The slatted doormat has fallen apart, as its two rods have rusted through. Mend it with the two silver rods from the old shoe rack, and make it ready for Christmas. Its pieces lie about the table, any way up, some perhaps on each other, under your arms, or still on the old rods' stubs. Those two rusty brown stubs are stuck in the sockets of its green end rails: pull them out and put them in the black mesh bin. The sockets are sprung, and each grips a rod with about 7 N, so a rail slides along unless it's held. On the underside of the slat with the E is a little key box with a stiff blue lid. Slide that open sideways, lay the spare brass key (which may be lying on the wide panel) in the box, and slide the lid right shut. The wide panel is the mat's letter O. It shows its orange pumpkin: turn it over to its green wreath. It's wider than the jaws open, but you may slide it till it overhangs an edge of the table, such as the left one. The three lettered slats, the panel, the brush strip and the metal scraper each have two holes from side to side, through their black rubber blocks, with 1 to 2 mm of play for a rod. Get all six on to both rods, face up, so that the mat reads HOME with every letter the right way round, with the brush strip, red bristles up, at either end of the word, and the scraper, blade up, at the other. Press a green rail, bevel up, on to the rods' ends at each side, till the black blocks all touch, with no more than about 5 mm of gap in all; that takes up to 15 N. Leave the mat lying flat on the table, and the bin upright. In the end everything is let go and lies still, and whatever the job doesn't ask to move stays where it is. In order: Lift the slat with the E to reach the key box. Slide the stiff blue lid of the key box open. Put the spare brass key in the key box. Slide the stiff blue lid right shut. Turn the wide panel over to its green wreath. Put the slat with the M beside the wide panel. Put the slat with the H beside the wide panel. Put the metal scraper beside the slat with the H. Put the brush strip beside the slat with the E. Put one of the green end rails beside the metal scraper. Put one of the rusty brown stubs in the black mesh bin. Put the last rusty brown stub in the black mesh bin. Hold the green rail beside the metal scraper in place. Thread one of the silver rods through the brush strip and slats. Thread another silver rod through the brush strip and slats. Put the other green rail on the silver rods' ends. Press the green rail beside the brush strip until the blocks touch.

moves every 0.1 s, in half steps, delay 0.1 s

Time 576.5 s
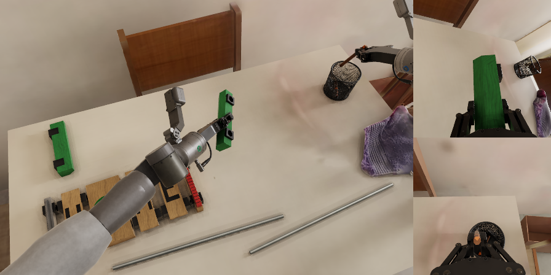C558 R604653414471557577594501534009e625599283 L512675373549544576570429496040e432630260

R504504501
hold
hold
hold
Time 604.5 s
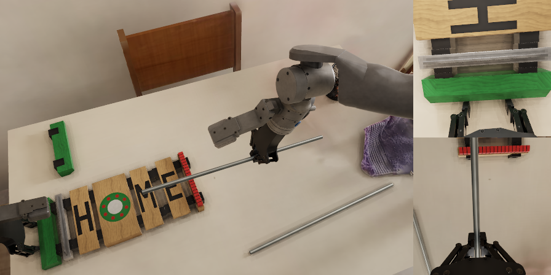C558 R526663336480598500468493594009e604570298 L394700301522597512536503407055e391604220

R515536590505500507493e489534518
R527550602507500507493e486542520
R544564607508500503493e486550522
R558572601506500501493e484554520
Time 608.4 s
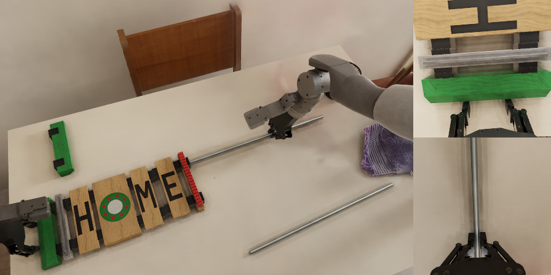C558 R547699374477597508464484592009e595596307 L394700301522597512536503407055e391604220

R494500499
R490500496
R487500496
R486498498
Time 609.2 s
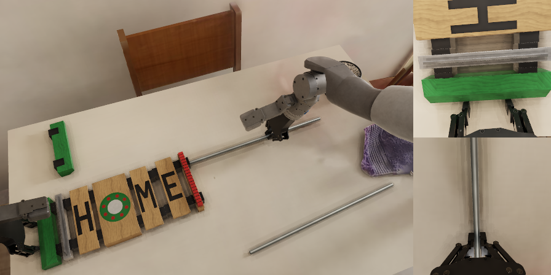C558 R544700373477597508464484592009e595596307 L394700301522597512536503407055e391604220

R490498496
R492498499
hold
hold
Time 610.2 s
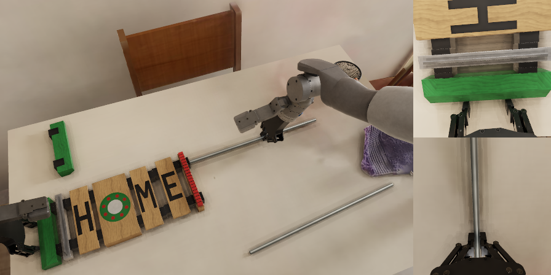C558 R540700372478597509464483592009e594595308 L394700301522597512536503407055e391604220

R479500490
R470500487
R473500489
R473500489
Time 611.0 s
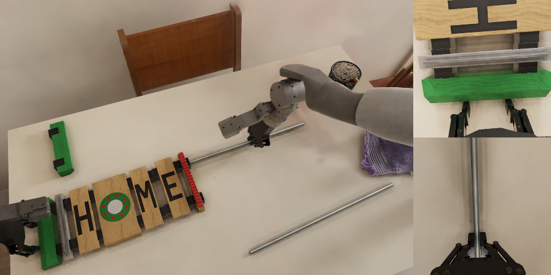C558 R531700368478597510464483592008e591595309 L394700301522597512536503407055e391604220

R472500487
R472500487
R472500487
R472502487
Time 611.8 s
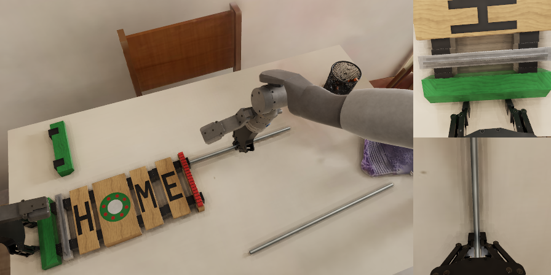C558 R520699364478597510464483592009e586595310 L394700301522597512536503407055e391604220

R472500487
R472500487
R474502487
R472502487
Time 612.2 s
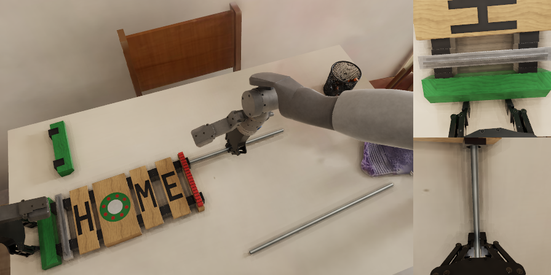C558 R515699362478597510464483592009e584595311 L394700301522597512536503407055e391604220

R472502487
R472502485
R472502485
R472502487
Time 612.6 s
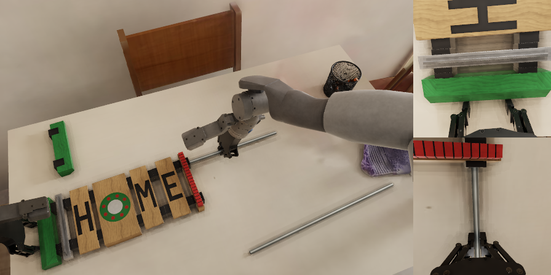C558 R509699360478597510464483592009e580596312 L394700301522597512536503407055e391604220

R472502487
R474502487
R475502490
R485502493
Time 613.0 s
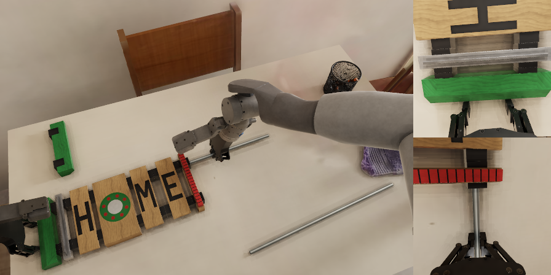C558 R504699358478597510464483592008e578597312 L394700301522597512536503407055e391604220

R487502494
R485500493
R481500493
R483502493
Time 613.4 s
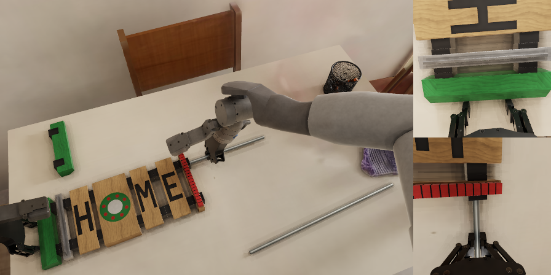C558 R501699356478597510464483592008e575597312 L394700301522597512536503407055e391604220

R485502493
R487502494
R489502496
R490502496
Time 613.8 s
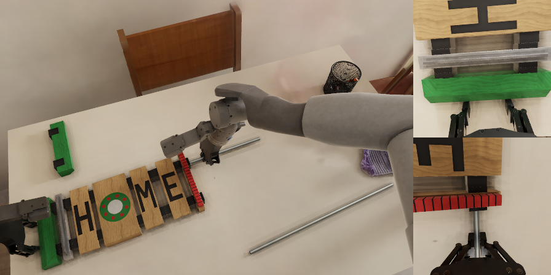C558 R497699355478597510464483592009e573597312 L394700301522597512536503407055e391604220

R492502497
R492500497
R492500497
R492502497
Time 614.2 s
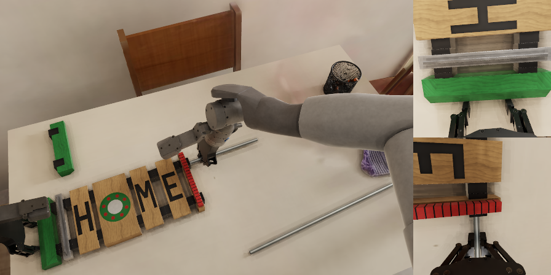C558 R495699354478597509464483592009e572598312 L394700301522597512536503407055e391604220

R492502497
R492502497
R492502497
R492502497
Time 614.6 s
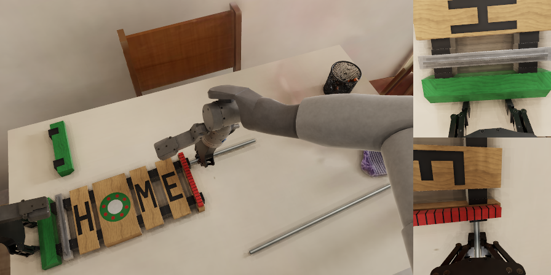C558 R494699353478597509464483592009e571598313 L394700301522597512536503407055e391604220

R492502497
R490500496
R492500497
R496502499
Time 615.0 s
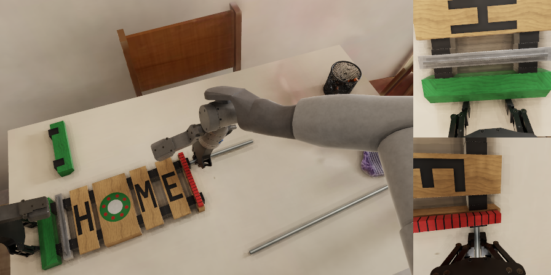C558 R492699353478597510464483592009e570598313 L394700301522597512536503407055e391604220

hold
hold
hold
hold
R500500500500500500514
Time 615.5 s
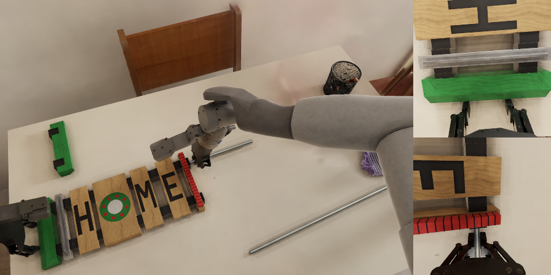C558 R492700353478597510464483592009e569598313 L394700301522597512536503407055e391604220

R500500500500500500513
R500500500500500500510
hold
hold
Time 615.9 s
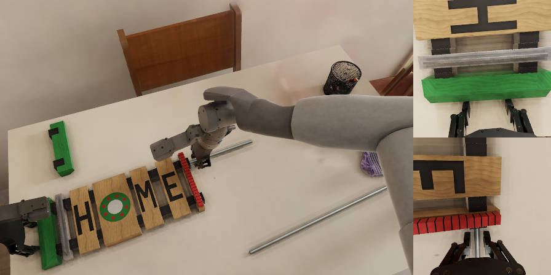C558 R492700353478597509464483592020e569598313 L394700301522597512536503407055e391604220

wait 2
R511500504
R523502508
R531502511
R525502508
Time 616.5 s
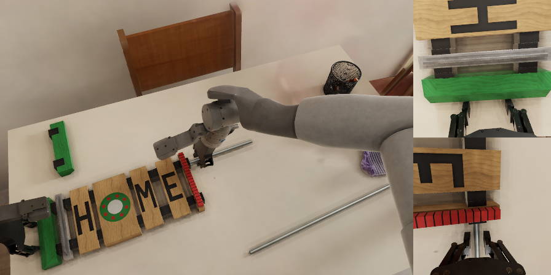C558 R494700354477597509464483592020e571598313 L394700301522597512536503407055e391604220

R525500508
R529500509
R532502512
R527502509
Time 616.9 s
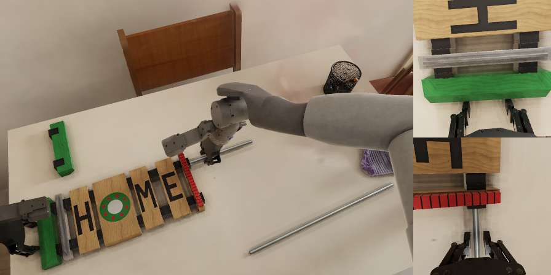C558 R499700356477597510464483592020e574597312 L394700301522597512536503407055e391604220

R527502509
R529502509
R533502510
R527502507
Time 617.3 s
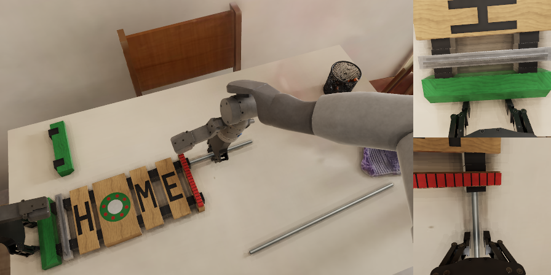C558 R504700358477597510464483592020e577597312 L394700301522597512536503407055e391604220

R527500509
R529500509
R532502512
R527502509
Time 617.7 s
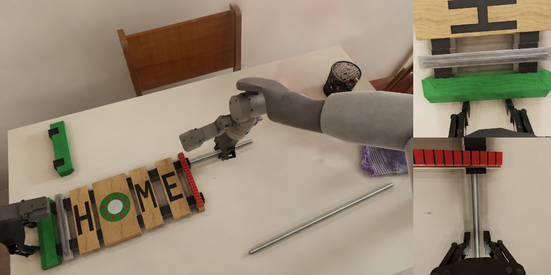C558 R509700360477597509464483592020e580597312 L394700301522597512536503407055e391604220

R529502511
R531502511
R534502514
R529500511
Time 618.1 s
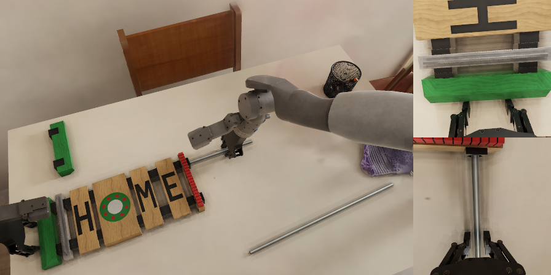C558 R513700361477597509464483592020e583596311 L394700301522597512536503407055e391604220

R531500511
R531502511
R534502514
R529502511
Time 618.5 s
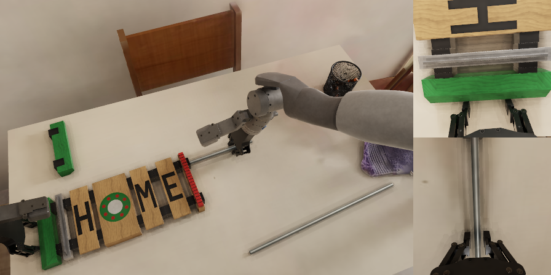C558 R518701363477597509464483592020e585596310 L394700301522597512536503407055e391604220

R531502511
R531502511
R532502512
R531502511
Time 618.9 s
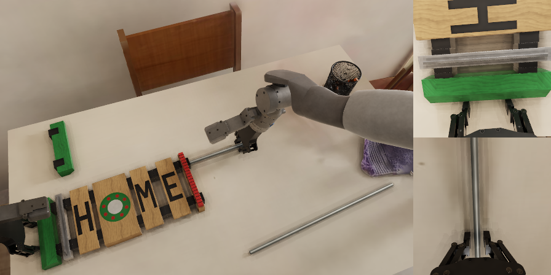C558 R523701365477597509464483592020e587596310 L394700301522597512536503407055e391604220

R521502506
R519502505
R521502506
R525502508
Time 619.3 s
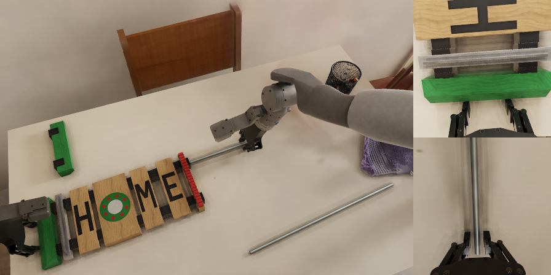C558 R526701367477597509464483592020e589596309 L394700301522597512536503407055e391604220

R525502508
R521502506
R519502505
R517502505
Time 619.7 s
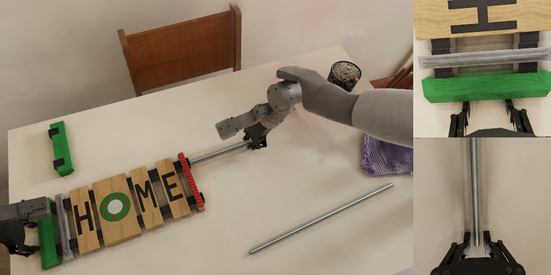C558 R530701368477597509464482592020e590596309 L394700301522597512536503407055e391604220

R517502505
R516502503
R516504503
R516504503
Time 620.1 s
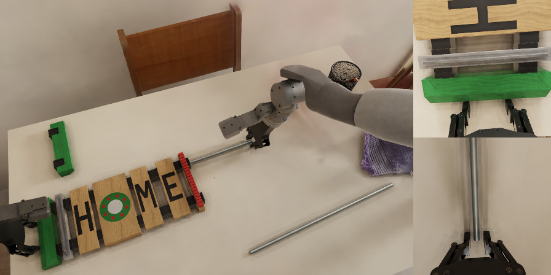C558 R532701369477597510464482592020e591596309 L394700301522597512536503407055e391604220

R516504503
R518504503
R518504503
R518504503
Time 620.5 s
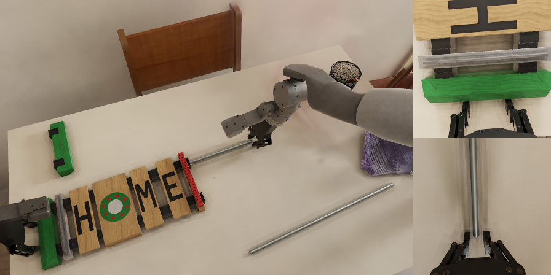C558 R533701370477597510464482592020e591596309 L394700301522597512536503407055e391604220

R516504503
R516504501
R518504501
R514504500
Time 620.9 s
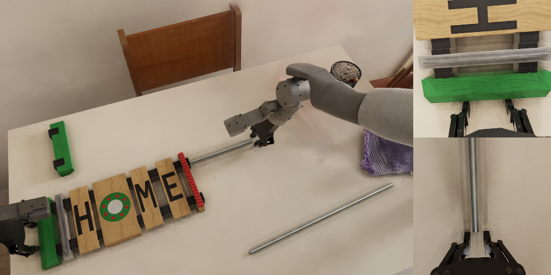C558 R534701370477597510464482592020e592596309 L394700301522597512536503407055e391604220

R510504500
R508504499
R508504499
R508504499
R508504499
R506504499
R506504499
R506502499
R506502499498502500480
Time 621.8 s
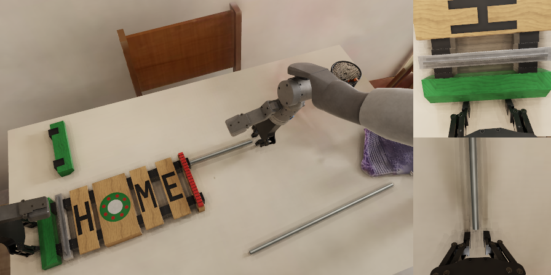C558 R535701371477597510464482592020e592596308 L394700301522597512536503407055e391604220

R506504499498502500480
R500500500500500500491
hold
R496498499
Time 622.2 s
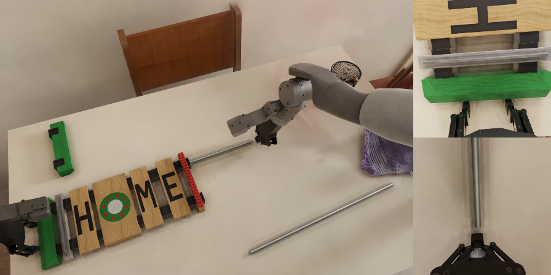C558 R537702370478597509464483592000e592596308 L394700301522597512536503407055e391604220

hold
R488500498
R479502494
R471502489
R470502487
R473502489
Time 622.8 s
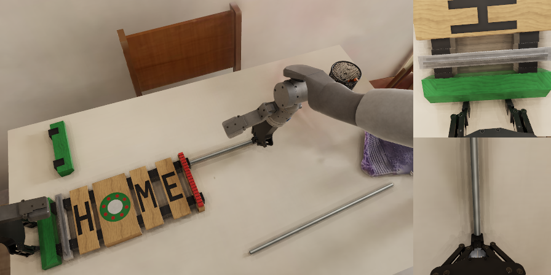C558 R533702369478597509464483592000e591596309 L394700301522597512536503407055e391604220

R473502489
R472502487
R468500486
R475500490
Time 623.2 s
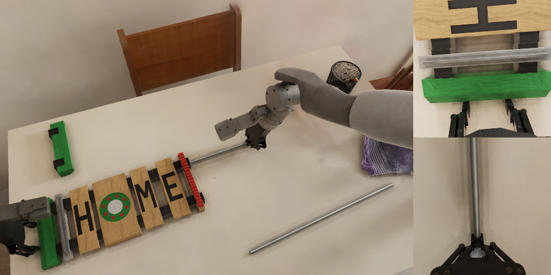C558 R529702368478597509465483592000e589596309 L394700301522597512536503407055e391604220

R475500490
R472500487
R466500486
R468500486
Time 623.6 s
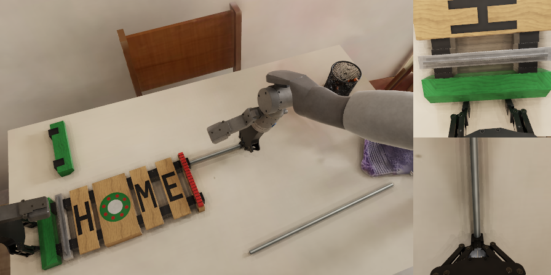C558 R524702366478597509464483592000e587596310 L394700301522597512536503407055e391604220

R468500486
R468500486
R468500486
R470500487
